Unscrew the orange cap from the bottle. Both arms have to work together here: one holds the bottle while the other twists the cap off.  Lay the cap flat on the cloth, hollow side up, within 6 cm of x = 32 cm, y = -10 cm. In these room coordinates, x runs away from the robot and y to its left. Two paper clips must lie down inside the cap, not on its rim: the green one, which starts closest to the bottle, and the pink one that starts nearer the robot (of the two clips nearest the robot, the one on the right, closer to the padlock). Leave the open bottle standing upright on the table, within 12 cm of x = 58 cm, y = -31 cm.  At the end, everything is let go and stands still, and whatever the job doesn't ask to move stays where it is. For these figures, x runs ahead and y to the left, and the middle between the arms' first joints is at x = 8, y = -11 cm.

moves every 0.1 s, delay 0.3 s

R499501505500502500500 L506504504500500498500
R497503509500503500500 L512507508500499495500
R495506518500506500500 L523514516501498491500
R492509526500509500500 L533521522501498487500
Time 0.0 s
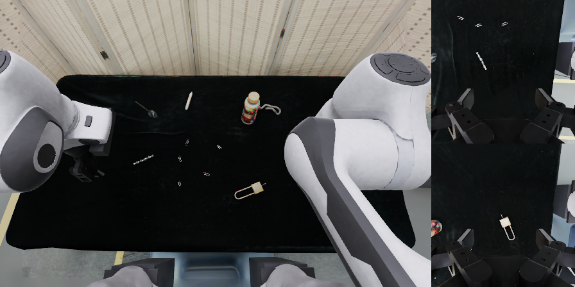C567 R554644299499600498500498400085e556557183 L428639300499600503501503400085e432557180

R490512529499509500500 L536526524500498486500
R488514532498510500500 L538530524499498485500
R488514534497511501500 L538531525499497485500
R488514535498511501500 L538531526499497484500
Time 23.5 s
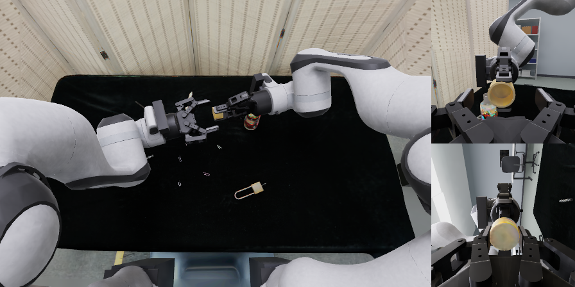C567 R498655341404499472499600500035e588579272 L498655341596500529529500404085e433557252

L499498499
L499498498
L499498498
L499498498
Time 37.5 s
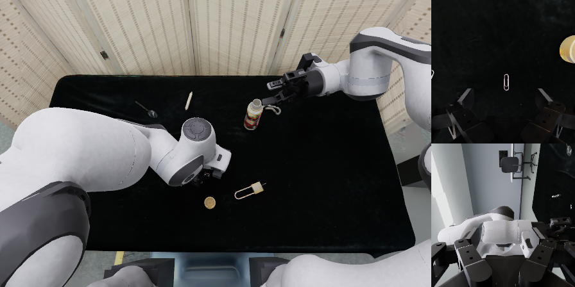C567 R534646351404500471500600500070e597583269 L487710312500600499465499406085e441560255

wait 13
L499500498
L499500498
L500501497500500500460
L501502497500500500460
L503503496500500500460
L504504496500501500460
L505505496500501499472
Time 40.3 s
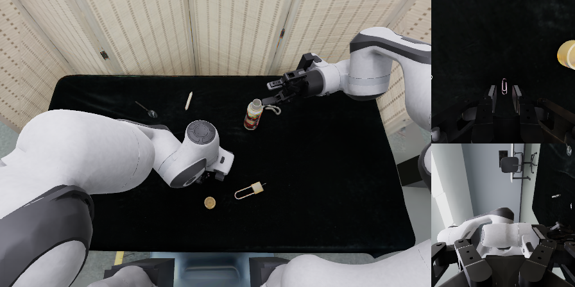C567 R534646351404500471500600500070e597583269 L489710311498600500465500406024e442560255

L504510500
L504510500
L505511500
L505511500
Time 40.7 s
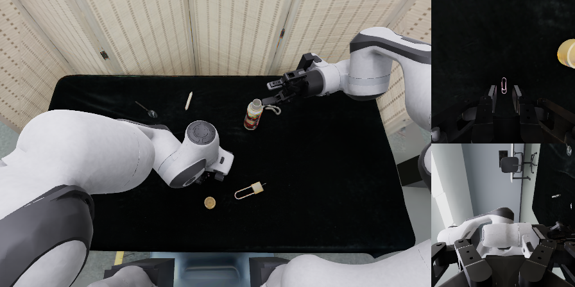C567 R534646351404500471500600500070e597583269 L488710311498600500465500406024e442560255

L505511500
L506511500
L506510501
L506510501
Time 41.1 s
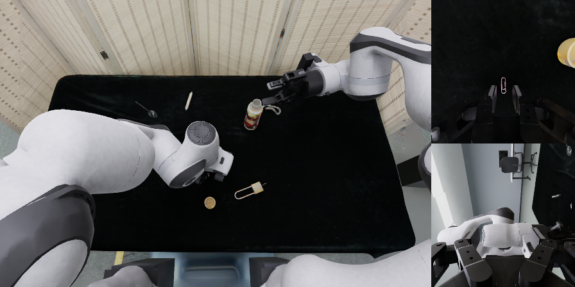C567 R534646351404500471500600500070e597583269 L488710311498600500465499406024e442560255

L506509501
L504509501
L503506501
L502503502
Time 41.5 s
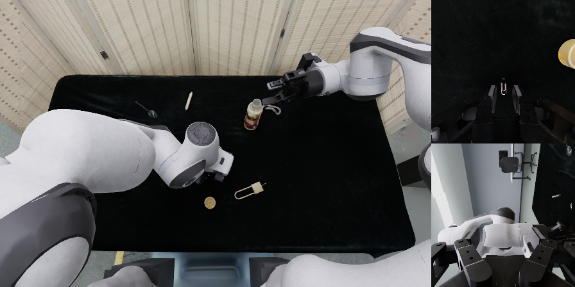C567 R534646351404500471500600500070e597583269 L489711311498600500465500406024e443560256

L500500500
hold
hold
hold
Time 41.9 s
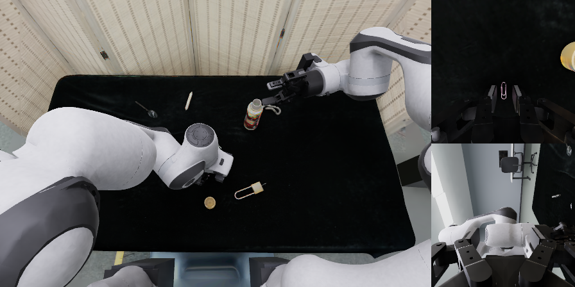C567 R534646351404500471500600500070e597583269 L489713311500600500465500406024e443561257

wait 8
L500501500500500500476
L500501500500500500476
L500501500500500500478
L499501499500500501493
L499501499500500501493
L499501499500500501493
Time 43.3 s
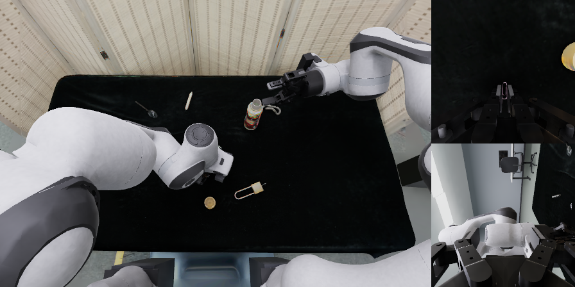C567 R534646351404500471500600500070e597583269 L489713311500600501465501406008e443561257

L499501499
L499501499
L499501499
L499501499
hold
L499501499
L499501499
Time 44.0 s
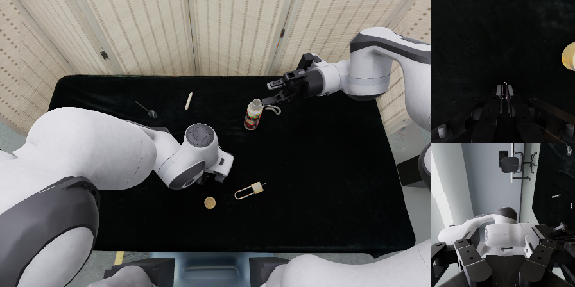C567 R534646351404500471500600500070e597583269 L489713311500600501465501406007e443561257

hold
hold
L499501499
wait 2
L499498499
L499495499
L499485495
L500474491
L501463479499502500493
L500453469500504500493
L496458459501509501493
L492467453502512502493
L490477453502513502500
